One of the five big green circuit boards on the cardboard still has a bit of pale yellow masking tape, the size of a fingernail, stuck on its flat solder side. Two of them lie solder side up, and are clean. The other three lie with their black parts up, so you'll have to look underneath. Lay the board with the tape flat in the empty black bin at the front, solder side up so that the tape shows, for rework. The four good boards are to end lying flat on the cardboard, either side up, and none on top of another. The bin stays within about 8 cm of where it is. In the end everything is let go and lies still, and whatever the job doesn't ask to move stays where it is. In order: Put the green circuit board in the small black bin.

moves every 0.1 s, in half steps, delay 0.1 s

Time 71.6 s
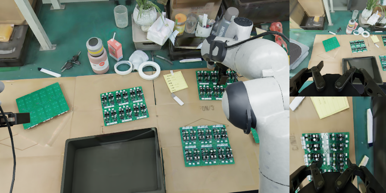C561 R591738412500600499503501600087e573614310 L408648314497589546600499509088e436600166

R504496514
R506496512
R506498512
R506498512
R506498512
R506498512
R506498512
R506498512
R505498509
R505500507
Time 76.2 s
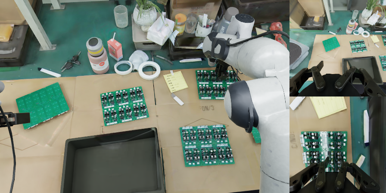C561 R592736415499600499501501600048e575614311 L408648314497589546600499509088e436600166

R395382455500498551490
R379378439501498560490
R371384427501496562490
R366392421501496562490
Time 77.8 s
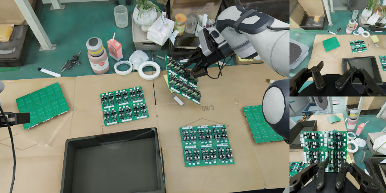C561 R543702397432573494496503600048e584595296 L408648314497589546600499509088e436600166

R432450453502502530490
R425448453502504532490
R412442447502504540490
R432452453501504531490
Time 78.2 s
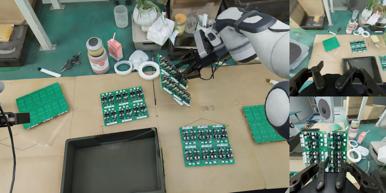C561 R531697392421561493494503600048e584593295 L408648314497589546600499509088e436600166

R432454453501504531490
R429452454502504532490
R418448449501504537490
R435456456500504528490
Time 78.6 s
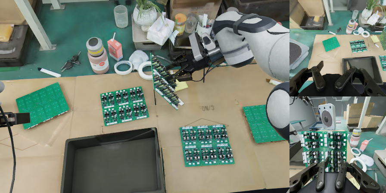C561 R520693387413549492493503600048e584593294 L408648314497589546600499509088e436600166

R434458455499506530490
R428456455499506533490
R419454451500506538490
R438464458500506528490
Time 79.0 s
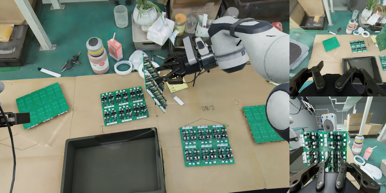C561 R510690383407537491492502600048e583593294 L408648314497589546600499509088e436600166

R437468460500506528490
R430470462499506533490
R423470462500506536490
R437478467499506530490
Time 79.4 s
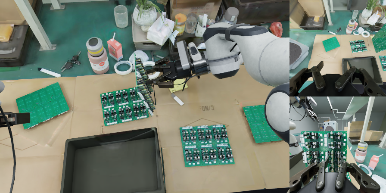C561 R499686377403525491491501600048e583593294 L408648314497589546600499509088e436600166

R446484472499506527490
R453484475497506526490
R458482479497506523490
R461484482498506522490
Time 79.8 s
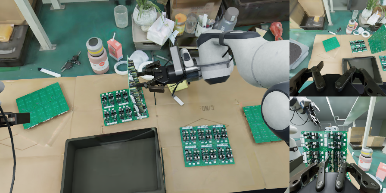C561 R491685374402515490490500599048e582594296 L408648314497589546600499509088e436600166

R467484484498508519490
R473486486497508516490
R480486489497508513490
R482488488498508512490
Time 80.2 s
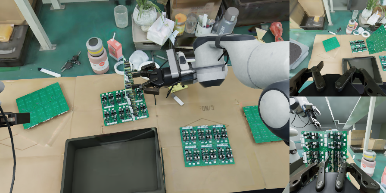C561 R486685372401507490490500599048e582596298 L408648314497589546600499509088e436600166

R482488488498508512490
R478488485497508513490
R478488485497506513490
R482490488497506510490
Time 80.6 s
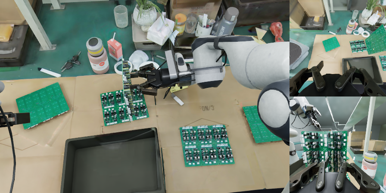C561 R484684371401505490490500599048e582597299 L408648314497589546600499509088e436600166

R489492491498508509490
R491490495499508507490
R494490495498508506490
R494490495498508506490
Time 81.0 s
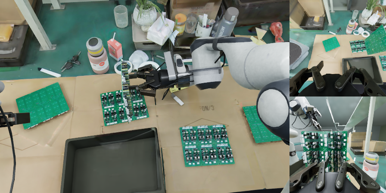C561 R483684370401503490490500599048e581598299 L408648314497589546600499509088e436600166

R494490495498508506490
R494490495498508506490
R494490495498508506490
R494490495498508506490
R496492492499506504490
R498494490
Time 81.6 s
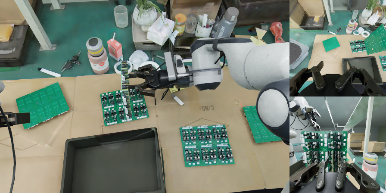C561 R482684371400501492492500600048e581598299 L408648314497589546600499509088e436600166

R501494493
R501492496
R500492497
R501492496
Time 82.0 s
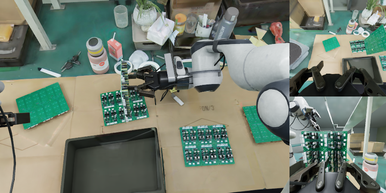C561 R482684370400500493493500600048e581598299 L408648314497589546600499509088e436600166

R501494496
R501496496
R501496496
R501496496
R501496496
R501496496
R501496496
R500496497
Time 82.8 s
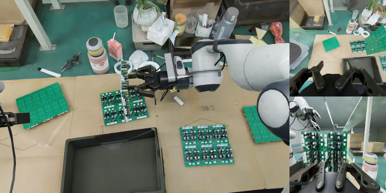C561 R482683370400500493493500600048e581597299 L408648314497589546600499509088e436600166

hold
hold
hold
hold
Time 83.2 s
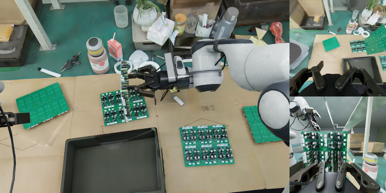C561 R482683369400500493493500600048e581596298 L408648314497589546600499509088e436600166

hold
L514500508497500500500
L527498517496500499500
L552498531490500500500
L575496547486500499500
L587494557483500496500
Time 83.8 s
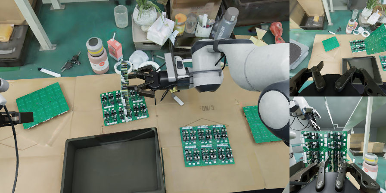C561 R482683369400500493493500600048e581596298 L411648316496589545600500509088e436598168

L592494564480500497495
L594494565478500495495
L594494565477500494495
L574496552481500495500
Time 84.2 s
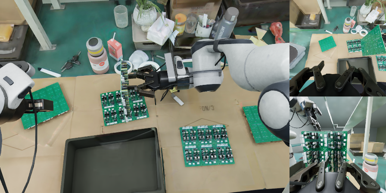C561 R482683369400500493493500600048e581596298 L423648323495592539600501509083e434590177

L575494550481500495500
L578494550482500493500
L588492553481500495500
L575492544484500495500
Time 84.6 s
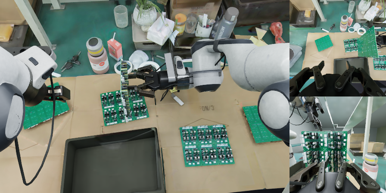C561 R482683369400500493493500600048e581596298 L433647330496595532600501508083e434582188

L578494547484500495495
L581496549481500495495
L590494551479500494495
L576494543482498493500
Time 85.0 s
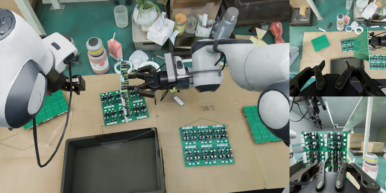C561 R482683369400500493493500600048e581596298 L442647335497596526600502507078e434577197

L579494548482498493500
L581494549481498495500
L590494554481500495500
L576494546484500495500
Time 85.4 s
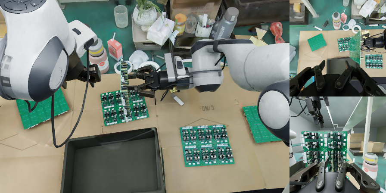C561 R482683369400500493493500600048e581596298 L454646342497598519600501507078e435573211

L578498547483500496500
L578500550483498496500
L586500553480498497500
L589512556481500498500
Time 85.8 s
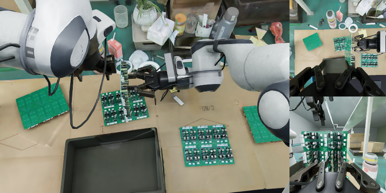C561 R482683369400500493493500600048e581596298 L465647348499599512600500507078e435572224

L586526559480500499500
L570532553483500502500
L556546545486498502500
L542550537488498503500
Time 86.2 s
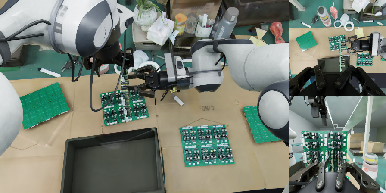C561 R482683369400500493493500600048e581596298 L476650354501600505600499507078e436572237

L528544525492498504500
L516540518
L509534515
L506530512
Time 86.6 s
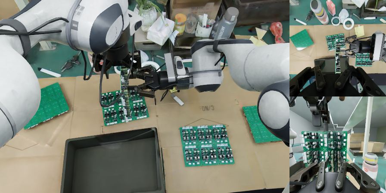C561 R482683369400500493493500600048e581596298 L481658357501600499600499507078e436574247

L502526510
L501526506
L500524503
L500524503
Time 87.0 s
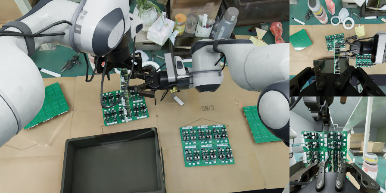C561 R482683369400500493493500600048e581596298 L481662358502600498600498507078e436574249

L500522503
L500524503
L499520504
L499514504
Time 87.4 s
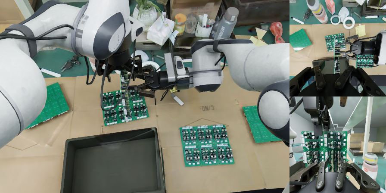C561 R482683370400500493493500600048e581596298 L481665358502600498600499507078e436574249

L499510504
L499506504
L499504504
L499504504
L499504504
L499504504
L499504504
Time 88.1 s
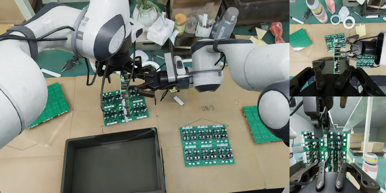C561 R482683370400500493493500600048e581596298 L481666358501600498600499507078e436574250

L502504504
L502504501
L502504501
hold
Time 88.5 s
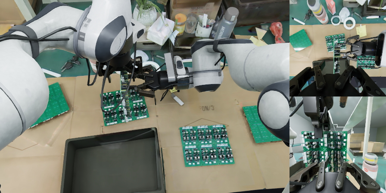C561 R482683370400500493493500600048e581596298 L481666358500600499600500508078e436574250

hold
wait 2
L500500500500500500460
L500500500500500500460
L500500500500500500460
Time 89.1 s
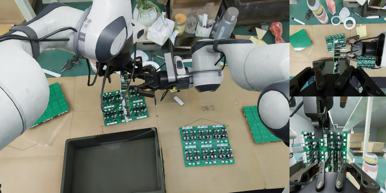C561 R482683370400500493493500600048e581596298 L481666358500600500600500508070e436574250

L500500500500500500460
L500500500500500500460
L500500500500500500463
L500500500500500500473
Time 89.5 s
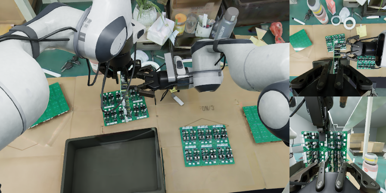C561 R482683370400500493493500600048e581596298 L481666358500600500600500508028e436574250

L500500500500500500488
L500500500498500499488
L500500500498500499488
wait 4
R503500500500500500527
R503500500500500500527
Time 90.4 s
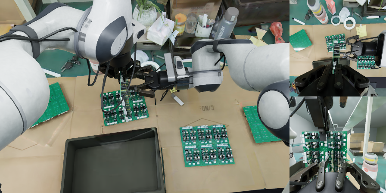C561 R482683370400500493493500600048e581597298 L481666359500600500600500508013e436575250

R503500500500500500527
R501500498500500500523
R501502496500500500511 L500492500
R502504494 L499486502
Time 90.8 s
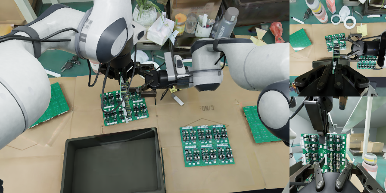C561 R482682370400500493493500600075e581597298 L481668358500600498600500508013e436575251

R502504494 L499484502
R502504494 L499484502
R502504494 L499484502
R502504494 L500486500
R502504494 L500490497
R502504494 L499492494
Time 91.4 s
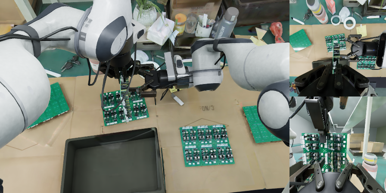C561 R482682370400500493493500600075e581597298 L482667359500600499600500508013e436575251

R502504494 L498494493
R502504494 L498494493
R509504495 L498494493
R518502497 L498494493
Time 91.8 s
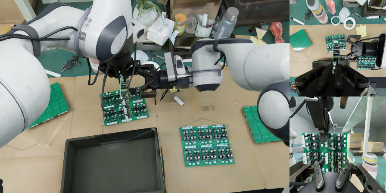C561 R482683370400500493493500600075e581597298 L482667359500600499600500508013e436575251

R546502501 L495492483499502504490
R572500503 L492490475499500507490
R593498503 L485484458500500516490
R607498498 L482480442500500523490
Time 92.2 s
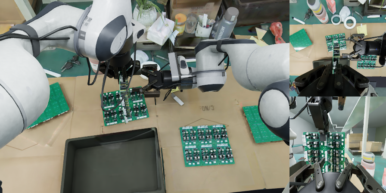C561 R487683371400499495495501600075e583597298 L481666358499600498600501508013e437575250

R600498493502494497500 L479482437502500527490
R593498490502494497500 L473482422502498532490
R586498489502494497500 L466482411503498538490
R572498486501494496500 L463486414503498538490
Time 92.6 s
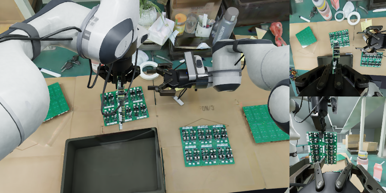C561 R502683373400498495495501600075e588597298 L479663349489599495599511507013e437573245

R557498487502494494500 L462490410503498541490
R544496487502494494500 L459494411505498542490
R531496487502494494500 L460500419504500539490
R520496485502492494500 L459506416504500539490
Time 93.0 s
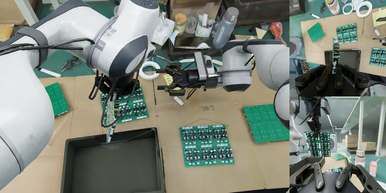C561 R510683374400497496496501600075e591597298 L475661336472596493596528508013e438572238

R512496484502492494500 L456512414503500541490
R510496485502492494500 L457512422504500539490
R510496488502494494500 L459524423506500538490
R510496488502494494500 L458532425506502538490
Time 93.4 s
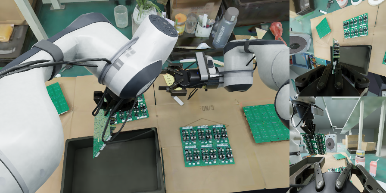C561 R511684373400497495495501600075e591597298 L472662325459591491590542508013e439572233

R510496488502494494500 L458534433507502536490
R510496488502494494500 L459544436505502535490
R510496488502494494500 L459550439507504533490
R507494491501496496500 L461552443505504532490
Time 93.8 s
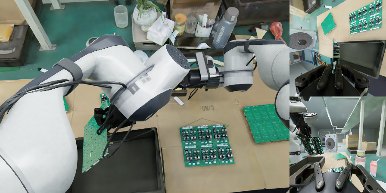C561 R511684373400498494494500600075e591597298 L468668313445583489582556508013e440572231

R505494494 L468538459507504526490
R502496497 L472534468507504523490
R501500496 L476528478507504521490
R499502494 L479528481505506519490
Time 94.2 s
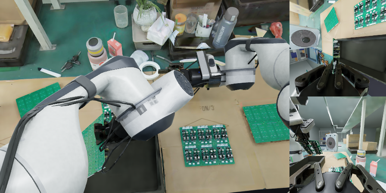C561 R512683372400500493493500600075e591596297 L465675306437577489577564508013e441572230

R499502494 L483528483505506519490
R501502496 L484526488503506518490
R501502496 L488524490505506517490
R501502496 L490520497504506514490
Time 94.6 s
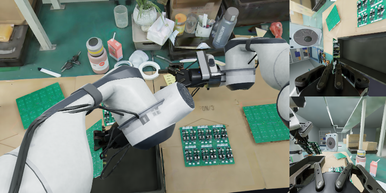C561 R512683372400500493493500600075e591596297 L463678302433574489573568509013e441572230

R501502496 L490518497504504514490
R499502494 L490518497503504512490
R499502494 L491520495504506514490
R500502497 L491520495502506514490
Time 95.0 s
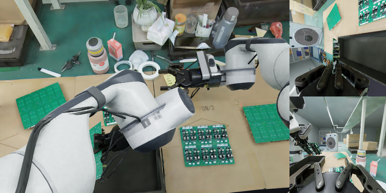C561 R512683372400500493493500600075e591596297 L462680301432572488572569509013e441572231

L491516498503506512490
L493512502504506511490
L493508505504506511490
L492506507504506511490
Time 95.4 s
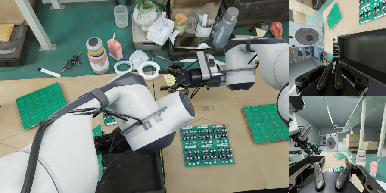C561 R512683372400500493493500600075e591596297 L462681299431571488571570509013e442572232

L493506505504506511490
L493506505502506510490
L493506505502506510490
L493506505502506510490
L493506505502506510490
L493506505502506510490
L498506503504504508490
L499506502502504504490
